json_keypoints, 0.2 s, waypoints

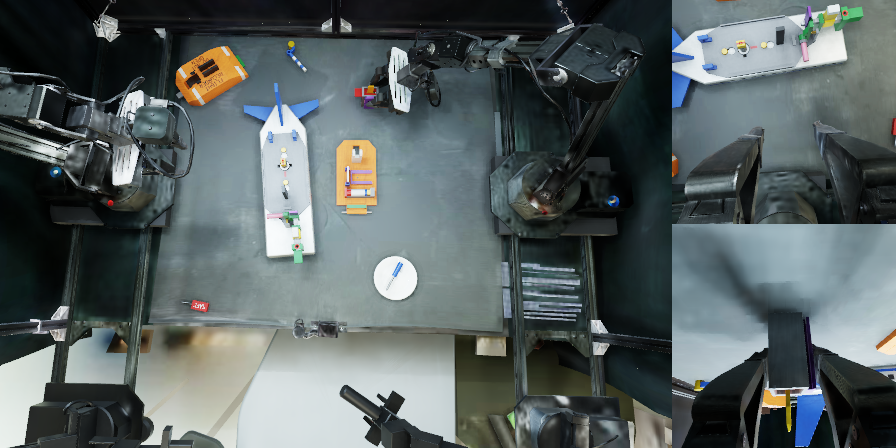R 239 -88 31, -2 55 -84, -100 -1 2, 30. L -11 268 269, -1 -51 -86, -100 2 1, 39. Camera -248 -16 963, 18 0 -98, 3 -100 0
{"right": {"points": [241.8, -153.5, 131.4, 264.5, -87.6, 30.6, 214.1, -88.2, 31.5]}, "left": {"points": [-9.3, 328.9, 372.5, -40.2, 268.5, 269.3, 18.3, 267.5, 268.9]}}

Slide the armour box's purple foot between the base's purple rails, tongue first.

{"right": {"points": [222.2, -168.9, 157.6, 227.1, -103.5, 56.6, 207.1, -104.6, 56.9]}, "left": {"points": [-7.7, 318.8, 363.6, -36.6, 262.8, 257.3, 22.5, 262.3, 257.9]}}
